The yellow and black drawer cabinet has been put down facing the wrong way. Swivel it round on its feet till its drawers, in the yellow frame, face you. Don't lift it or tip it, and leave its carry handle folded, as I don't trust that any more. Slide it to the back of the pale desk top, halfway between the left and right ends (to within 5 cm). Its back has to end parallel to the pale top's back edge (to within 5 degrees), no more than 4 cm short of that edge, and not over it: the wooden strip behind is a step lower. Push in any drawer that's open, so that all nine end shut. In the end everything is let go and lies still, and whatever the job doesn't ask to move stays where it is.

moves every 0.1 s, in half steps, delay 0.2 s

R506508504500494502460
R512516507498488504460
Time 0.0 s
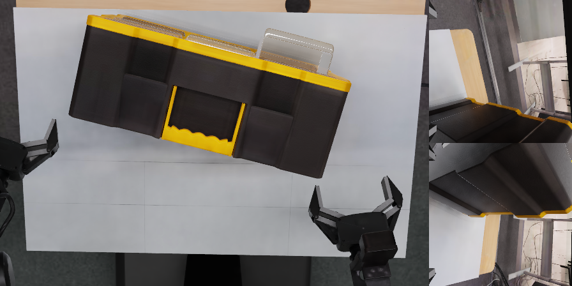C602 R557742187489559580599500514107e567680062 L424743216525558578595500469106e423700091

R527532521496476508460e588516539
R536544532497468512460e609522558
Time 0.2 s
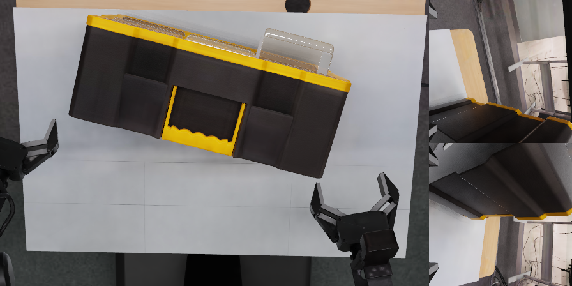C602 R557743187485559580599502517090e569680063 L424743216525558578595500469106e423700091

R543550550495464510460
R537550560493464512460
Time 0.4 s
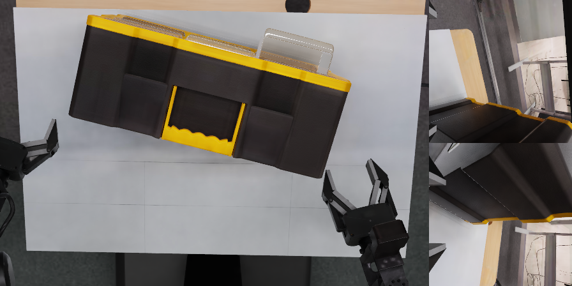C602 R559747189474559577596508526061e577682067 L424743216525558578595500469106e423700091

R533546582493466510461
R527546595491468511474
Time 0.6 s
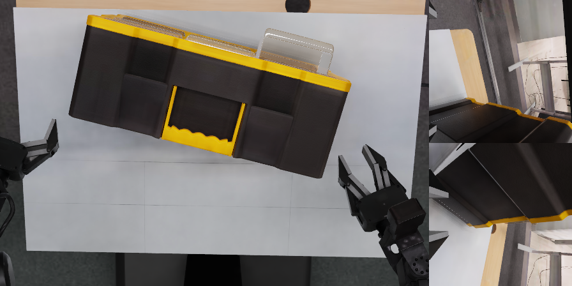C602 R562753193461559570591514539032e586686075 L424743216525558578595500469106e423700091

R514544607489468513490
R510544614487468511500
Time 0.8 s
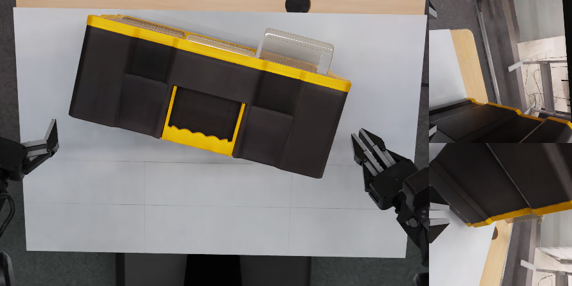C602 R565758200450560563585519549005e593690087 L424743216525558578595500469106e423700091

R494540612486468509500
R482538609486466509500
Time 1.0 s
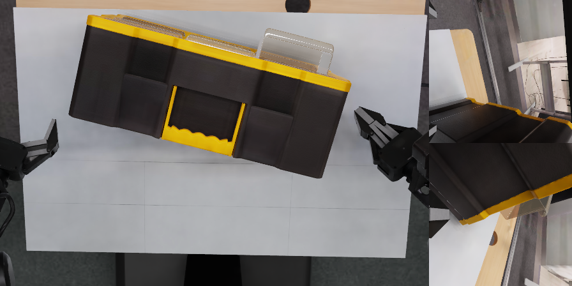C602 R565763210440560553577526558000e597694102 L424743216525558578595500469106e423700091

R457530597488466507500
R443524587488466505500
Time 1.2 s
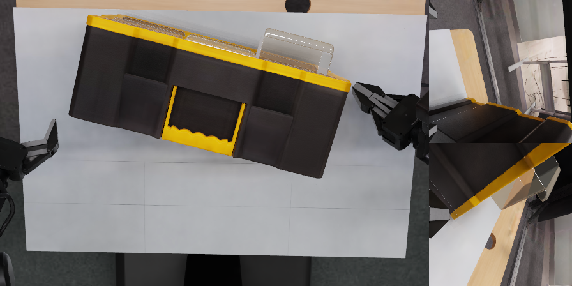C602 R564768220432560542568532565000e598697119 L424743216525558578595500469106e423700091

R434518566490470505500
R439512553492476502500
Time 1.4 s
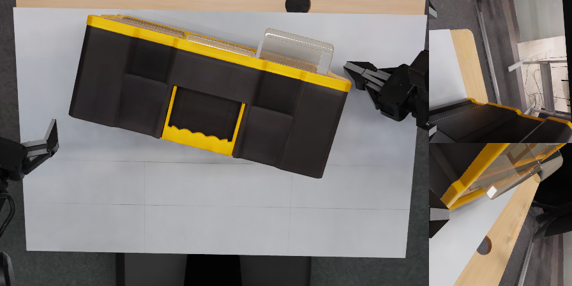C602 R560771228426560530559537572000e595697136 L424743216525558578595500469106e423700091

R454508533494482500500
R467502522498488500500
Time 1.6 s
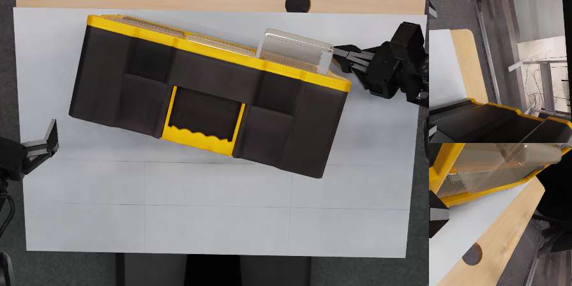C602 R553773234423560520551541576000e589696149 L424743216525558578595500469106e423700091

R487500511
R494500504
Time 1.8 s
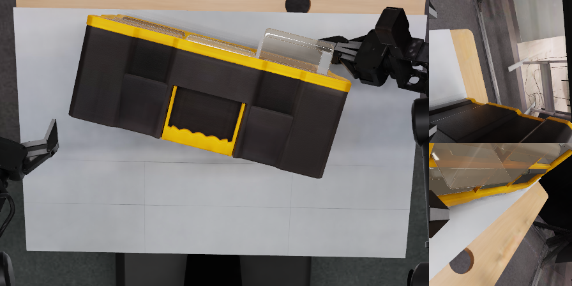C602 R549774236421560514546542578000e585695156 L424743216525558578595500469106e423700091

hold
hold
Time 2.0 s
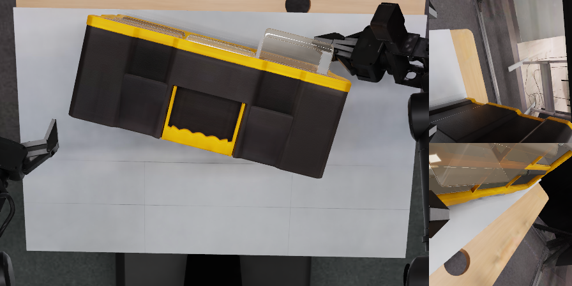C602 R548774237421560513545542579000e584694158 L424743216525558578595500469106e423700091

hold
R498500494 L500500500500500500460
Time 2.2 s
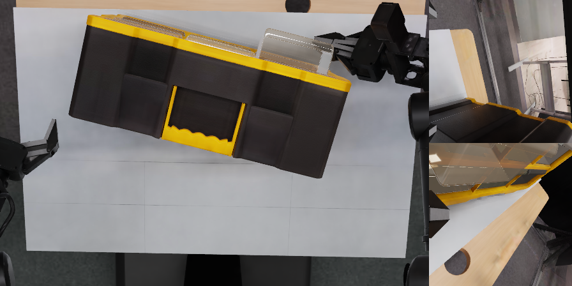C602 R548774237421560513545542579000e584694158 L424743216525558578595500469106e423700091

R495500488500496500500 L500500500500500500460
R495502478498492500500 L500500500500500500460
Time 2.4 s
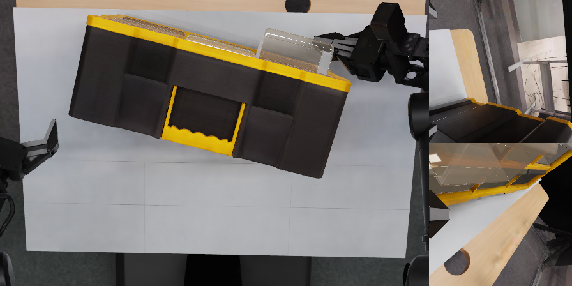C602 R548774237421560513545542579000e584694158 L424743216525558578595500469103e423700091

R495502474500490500500 L500500500500500500460e470488498
R498502470502496500500 L500500500500500500460e464484496
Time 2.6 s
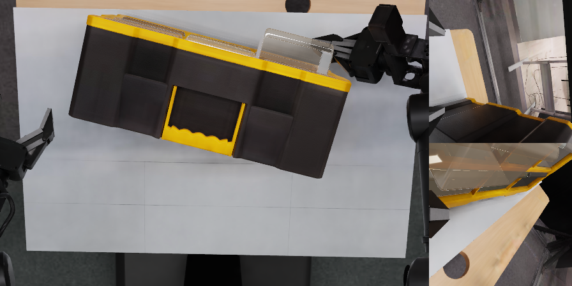C602 R547774236421560511543542579000e584694157 L424743216525558578595500469073e423700091

R504502464504500502500 L502502496498502500460
R505502454506502504500 L502502498500500500460
